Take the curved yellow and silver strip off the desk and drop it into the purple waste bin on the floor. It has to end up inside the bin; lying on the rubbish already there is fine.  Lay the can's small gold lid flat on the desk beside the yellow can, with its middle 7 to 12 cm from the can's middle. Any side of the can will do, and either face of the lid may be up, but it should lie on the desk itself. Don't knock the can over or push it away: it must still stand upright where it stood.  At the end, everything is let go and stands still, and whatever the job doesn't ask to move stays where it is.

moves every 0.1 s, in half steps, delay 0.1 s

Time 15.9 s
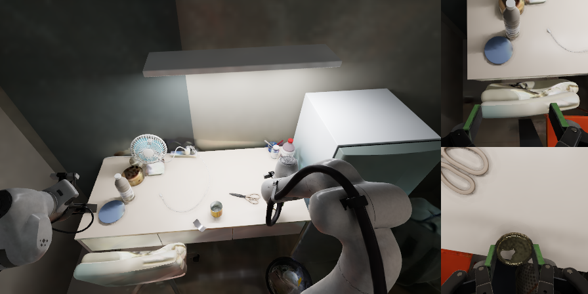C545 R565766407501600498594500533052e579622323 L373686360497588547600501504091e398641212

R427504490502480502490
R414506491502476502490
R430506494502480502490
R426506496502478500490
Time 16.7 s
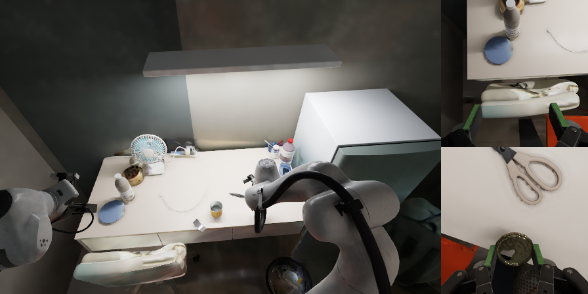C545 R544765404501600499586500551052e574622322 L373686360497588547600501504091e398641212

R420516501500478502490
R418518501500478502490
R408520500500474502490
R404524498500474502490
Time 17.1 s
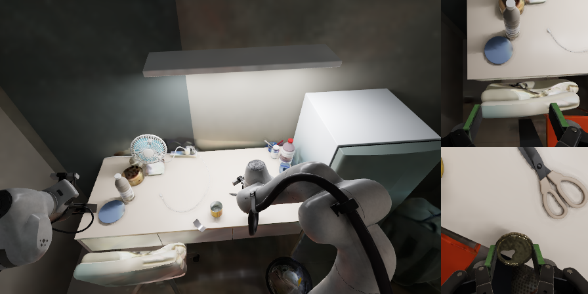C545 R532765403500600500580499560052e571623323 L373686360497588547600501504091e398641212

R424524499498478500490
R432534502498482500490
R442542503498488500490
R451542504498492502490
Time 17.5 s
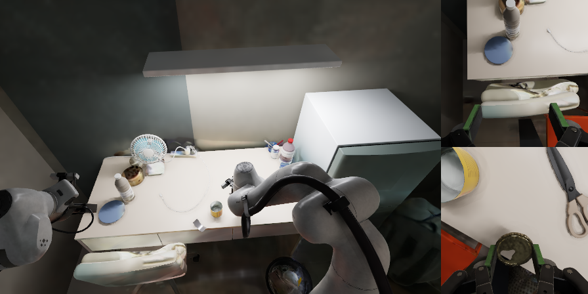C545 R522766402501600501574499567052e568625325 L373686360497588547600501504091e398641212

R459548505
R465548505
R471548508
R475542508
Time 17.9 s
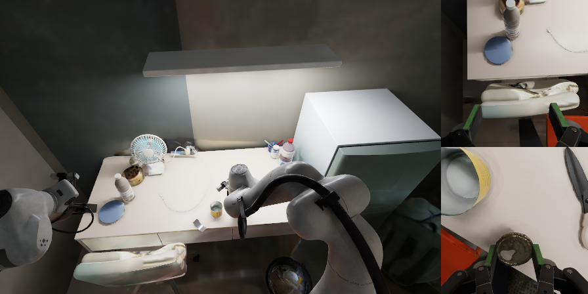C545 R518771401501600499572500569052e566628328 L373686360497588547600501504091e398641212

R479540506
R481536506
R483536507
R485532507
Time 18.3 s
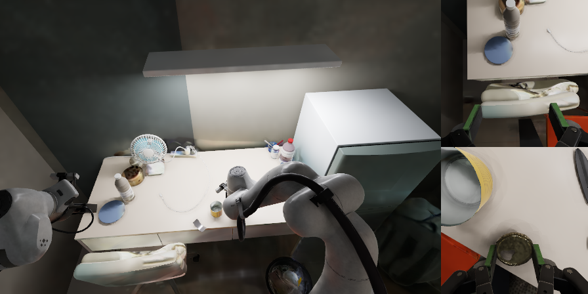C545 R517774401501600499572500569052e564630331 L373686360497588547600501504091e398641212

R487532509
R487530509
R489526509
R489522509
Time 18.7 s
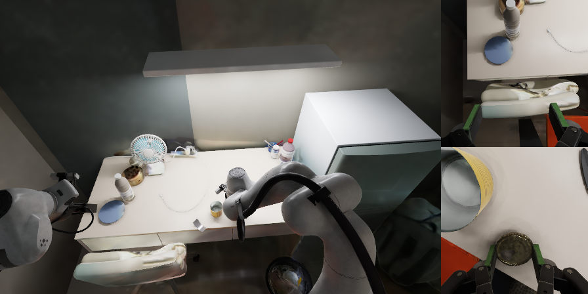C545 R516776401501600499572500569052e564631332 L373686360497588547600501504091e398641212

R491520507
R491518507
R494518505
R496514504
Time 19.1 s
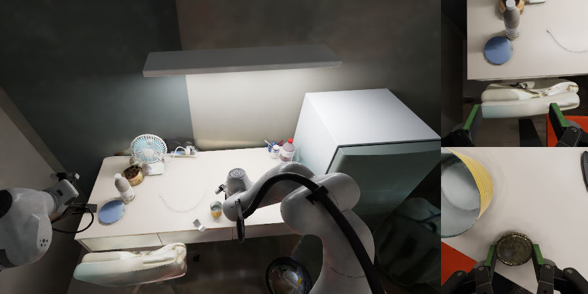C545 R515778401500600499572500569052e563632333 L373686360497588547600501504091e398641212

R498508504
hold
hold
hold
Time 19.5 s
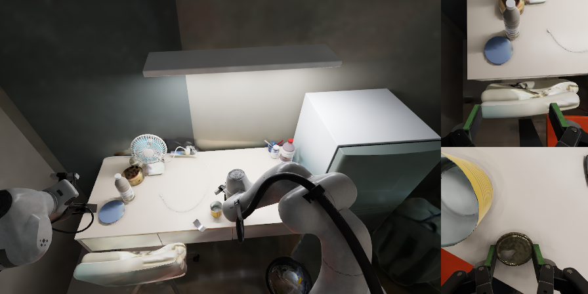C545 R515779402500600500572500569052e562633334 L373686360497588547600501504091e398641212

hold
hold
R500498498500500500516
R500498498500500500516
R500498498500500500516
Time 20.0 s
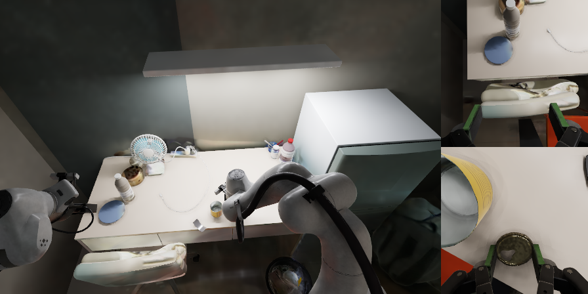C545 R515779402500600500572500569055e562633334 L373686360497588547600501504091e398641212

R500498498500500500510
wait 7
R500470498
R500440498
R487402491
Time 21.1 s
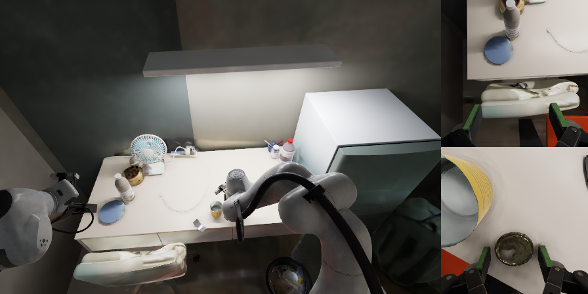C545 R515779402500600500572500569068e563632333 L373686360497588547600501504091e398641212

R476370480498498500500
R451382464498498500490
R434408450498498502490
R426442445496500502490
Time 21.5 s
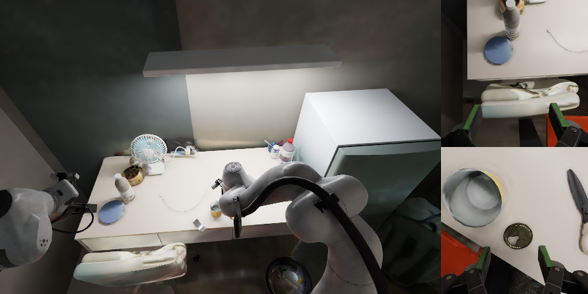C545 R509762401501600503571498571059e564626326 L373686360497588547600501504091e398641212

R421474441
R419490443494500501500
R428496454494500501500
R426496455494500501500
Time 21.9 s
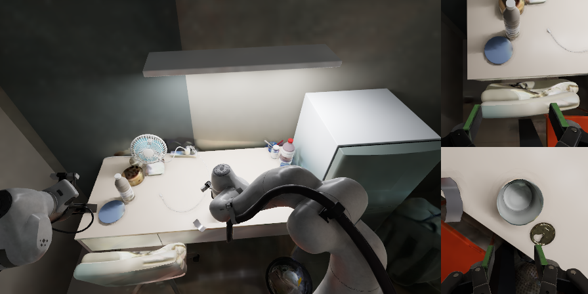C545 R499759394500600503570498571058e562625321 L373686360497588547600501504091e398641212

R421498459494500501500
R438500471494500499500
R438504473
R444506477
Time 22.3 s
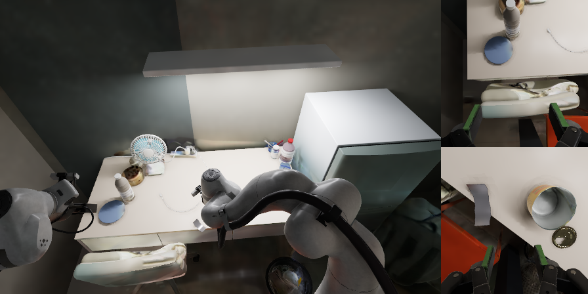C545 R488758387500600502570498572058e559625320 L373686360497588547600501504091e398641212

R451506482
R455508484
R461510487
R465510489
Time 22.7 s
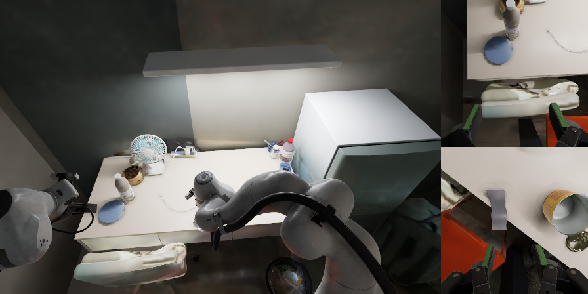C545 R482759384500600502570499571058e557626321 L373686360497588547600501504091e398641212

R473510492
R476510494
R480512494
R480512494
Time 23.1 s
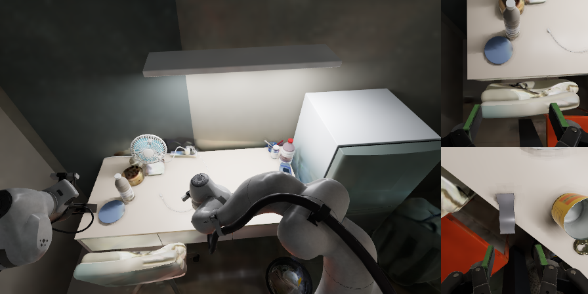C545 R479760382500600502570499571058e555627321 L373686360497588547600501504091e398641212

R480512496
R482512496
R484514499
R488512501
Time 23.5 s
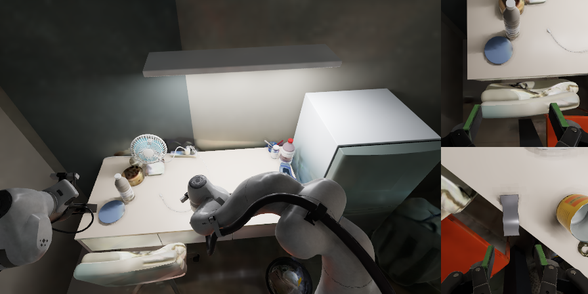C545 R477761381500600501570499571058e554628322 L373686360497588547600501504091e398641212

R490508503
R490506503
R490504503
R492502503
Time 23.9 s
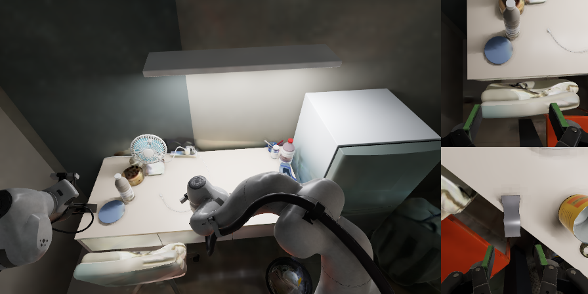C545 R477762381500600501570499571058e554629323 L373686360497588547600501504091e398641212

R492502503
R492504501
R496504500
R498502500
hold
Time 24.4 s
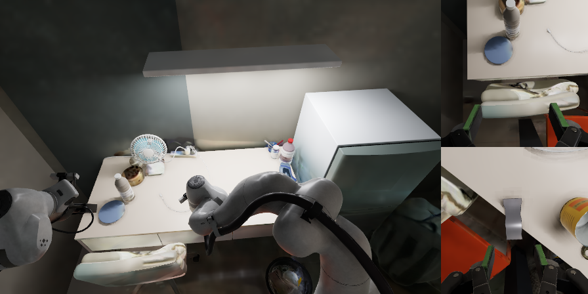C545 R476763382500600500570500571058e553629323 L373686360497588547600501504091e398641212

hold
R504498500
hold
hold
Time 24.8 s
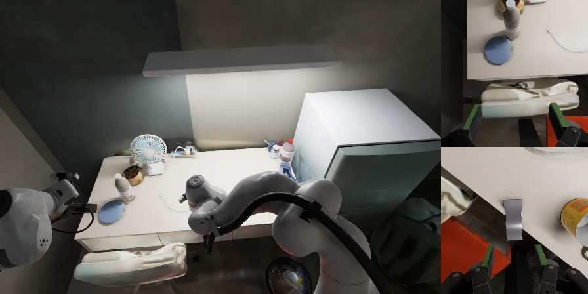C545 R476763382501600500570500571058e553630324 L373686360497588547600501504091e398641212

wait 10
R498508502500498502500
R494518503
R489528507
R487538509500496502500
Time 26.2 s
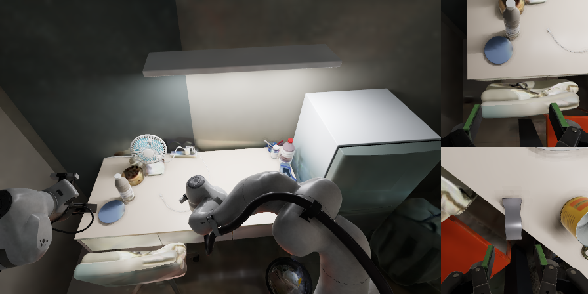C545 R476764381501600500570500572058e553630324 L373686360497588547600501504091e398641212

R485546509
R485550511
R485548513
R485546515
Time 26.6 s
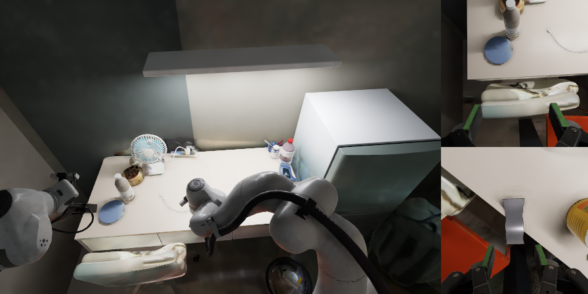C545 R476768381501600499569500573058e552632326 L373686360497588547600501504091e398641212

R487542515
R488538517
R489534515
R491530513
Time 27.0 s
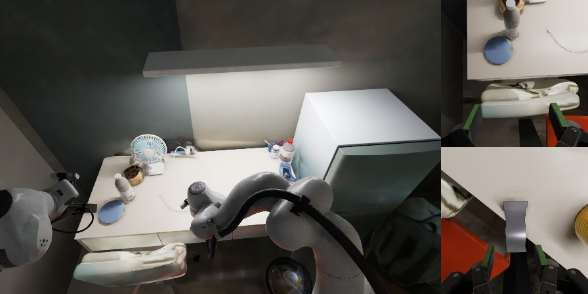C545 R476774380501600498568501573058e550634328 L373686360497588547600501504091e398641212

R491526511
R491524509
R491518511
R491514511
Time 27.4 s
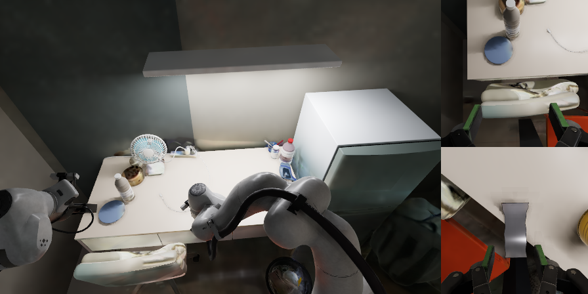C545 R477776380501600498568501573058e549635330 L373686360497588547600501504091e398641212

R491512511
R491510511
R491510511504502500460
R491510509504502500460
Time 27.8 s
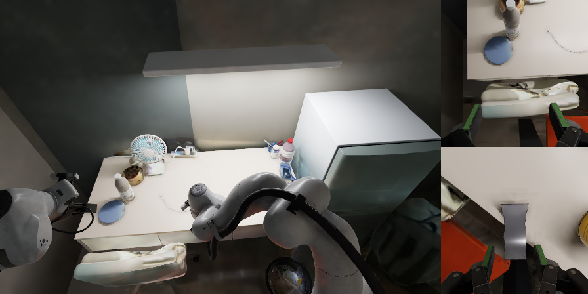C545 R477777381500600499568501573058e549636330 L373686360497588547600501504091e398641212

R492506505502500500460
R492504503502500500468
R496500504500500500481
R498500502500500500481
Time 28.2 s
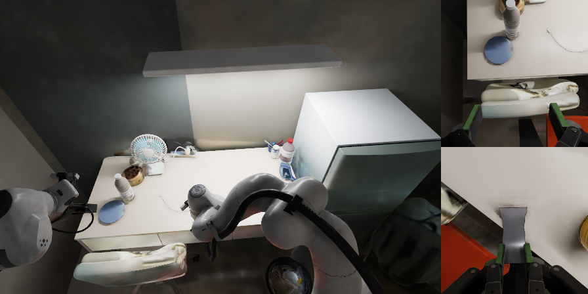C545 R475778381500600500569500573029e548636330 L373686360497588547600501504091e398641212

R502500502500500500481
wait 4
R502488504
R501476508
R500444518
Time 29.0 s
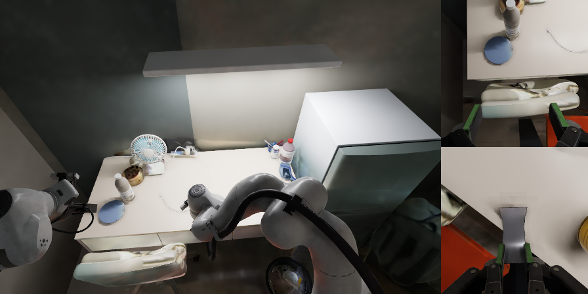C545 R475777382500600500569500573029e548636330 L373686360497588547600501504091e398641212

R502414526
R504384526
R506364523
R505370508
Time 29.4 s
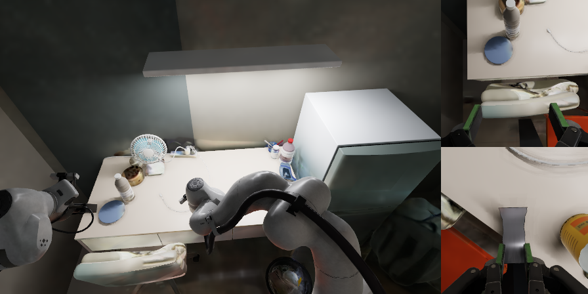C545 R474767388501600503569497572029e550633328 L373686360497588547600501504091e398641212

R506386497494498501490
R505424486494498501490
R506456480492498503490
R504480480492498503490
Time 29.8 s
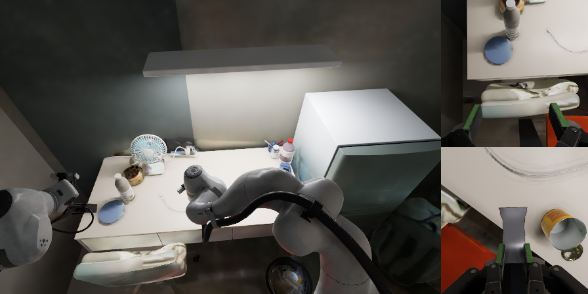C545 R475754390501600504570497572029e554629324 L373686360497588547600501504091e398641212

R504490480492496503490
R504490480492496501490
R504490480492496501490
R503490484494498501490
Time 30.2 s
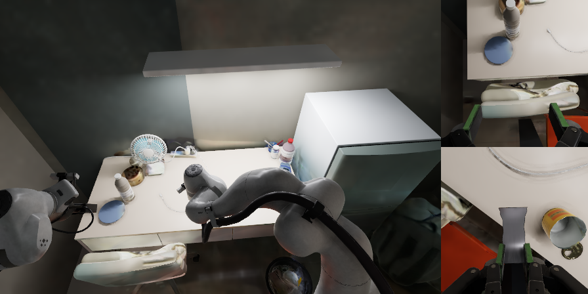C545 R475754389501600501569498572029e554629323 L373686360497588547600501504091e398641212

R505490490
R505490494
R504492496
R504496496
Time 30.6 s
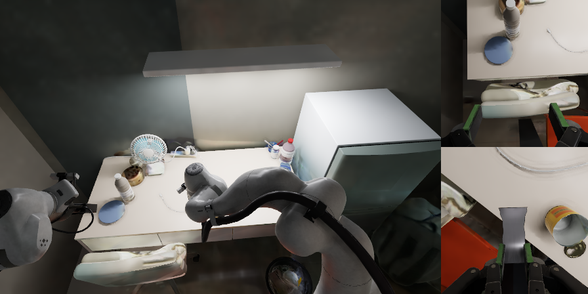C545 R475752388500600500569500573029e555628323 L373686360497588547600501504091e398641212

R504500496
R502502496
hold
hold
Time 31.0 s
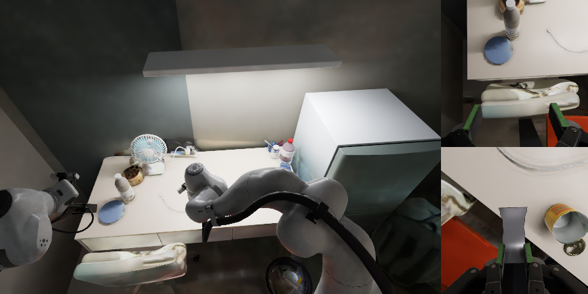C545 R475752388501600500569500573029e555628322 L373686360497588547600501504091e398641212

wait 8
R508502505500504500490e502498500
R533504515500516500490e510494497
R572508528502534498490e525488494
R621512541502554498490e541478488
R671514547502572496490e556470479
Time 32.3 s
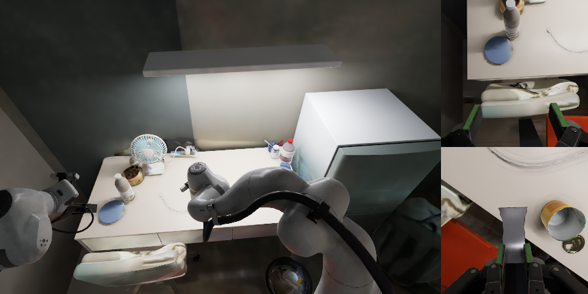C545 R479753390500600500575500566029e557627322 L373686360497588547600501504091e398641212

R711516542502590496490e569462468
R740516529504604496490e576458456
R758516508504616496490e579456443
R769516481504624498490e578456430
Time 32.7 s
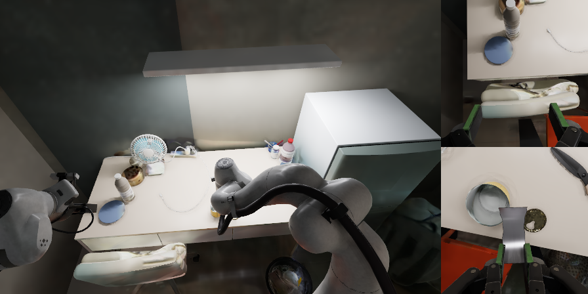C545 R509756398502600500596498527029e565623320 L373686360497588547600501504091e398641212

R769516455504630498490e575458418
R761516430504632500490e568460410
R743516407504632500490e561466403
R718516390504628500490e549470400
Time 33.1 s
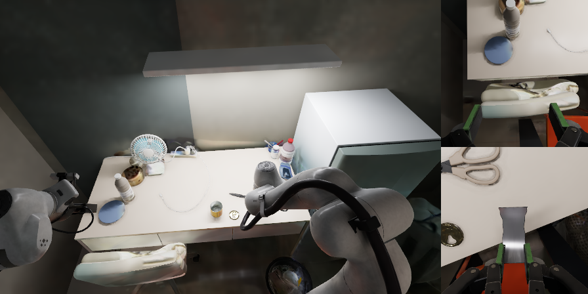C545 R550761394503600499592497461029e576618312 L373686360497588547600501504091e398641212

R689516380506622501490e539476399
R655514377506614503490e529480402
R623512382506602503490e520486409
R595510396504586502490e513490419
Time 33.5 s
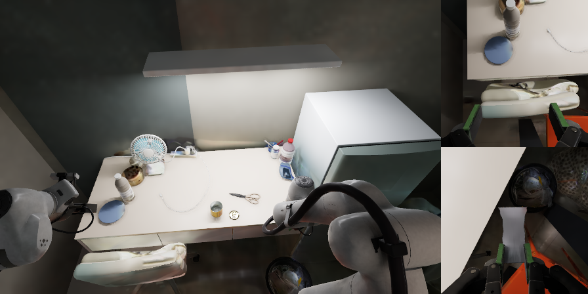C545 R582765375501600499546498411029e583615299 L373686360497588547600501504091e398641212

R567504419504568502490e508494434
R541500447504548500490e502496450
R520494474504528500490e501498466
R507492491502514500490
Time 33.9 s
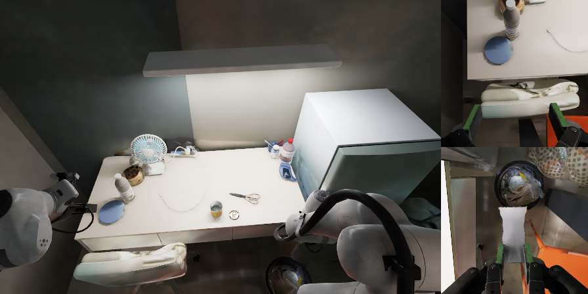C545 R590767365500600499520499402029e584614292 L373686360497588547600501504091e398641212

R502492500502506500490
R502492504
R502492502
R502492502
R502494502
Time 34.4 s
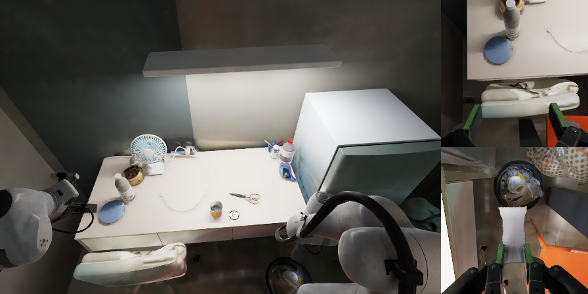C545 R591767364500600499516499401029e584614291 L373686360497588547600501504091e398641212

R502494502
hold
hold
hold
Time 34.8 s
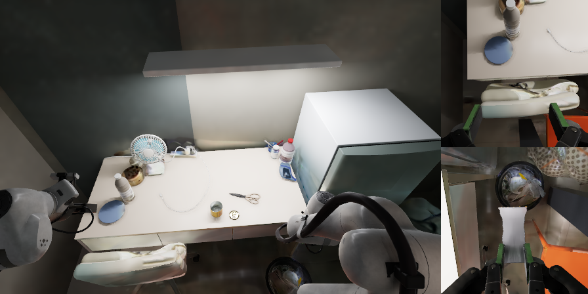C545 R591766365500600501516501401029e584614290 L373686360497588547600501504091e398641212

R498502496
R498502496
hold
hold
hold
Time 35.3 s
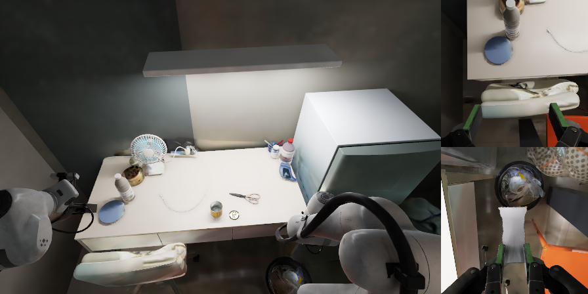C545 R591766364500600500516500401029e584614291 L373686360497588547600501504091e398641212

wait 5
R500528502
R500558504
R500580504
R500606504
R502622504
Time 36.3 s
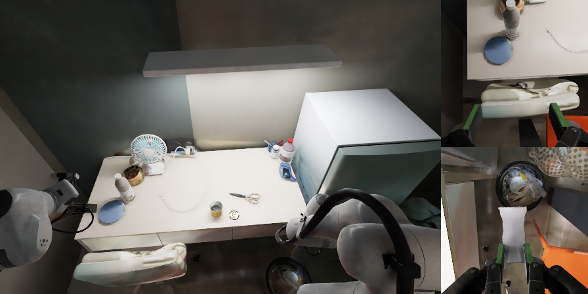C545 R591771364500600502516502401029e585615298 L373686360497588547600501504091e398641212

R501630506
R501604508
R501604512
R501606516
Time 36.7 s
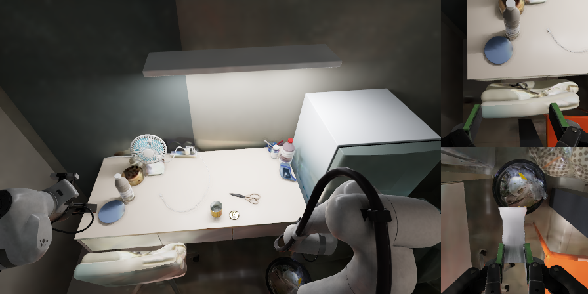C545 R591785363500600500516500401029e587620317 L373686360497588547600501504091e398641212

R501614516
R501596512
R499604508
R499610508
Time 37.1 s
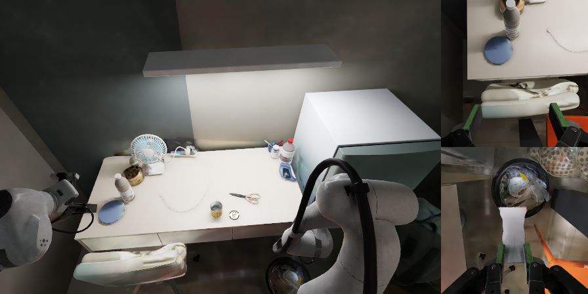C545 R591795364500600500516500401029e588627331 L373686360497588547600501504091e398641212

R499618508
R498600504
R498606502
R498610502
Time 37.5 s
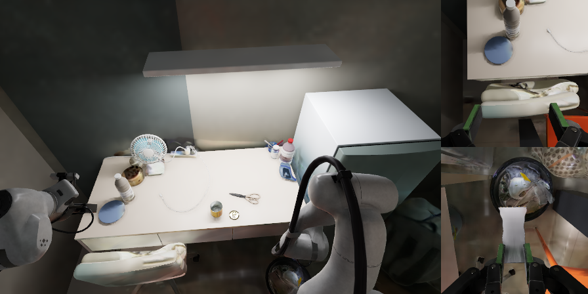C545 R591806365500600500516500401029e589638344 L373686360497588547600501504091e398641212

R498618502
R496600500
R496606498
R496610498
